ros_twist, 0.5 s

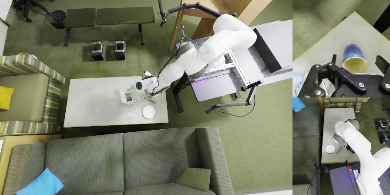R 456 -47 73, -48 -32 -82, -56 83 0, 87. Camera 652 426 1251, -7 -27 -96, -97 24 0

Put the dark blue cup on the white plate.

twist: {linear: {x: -0.001, y: 0.000, z: -0.041}, angular: {x: 0.00, y: 0.00, z: 0.00}}
gripper: {position: 0.047}
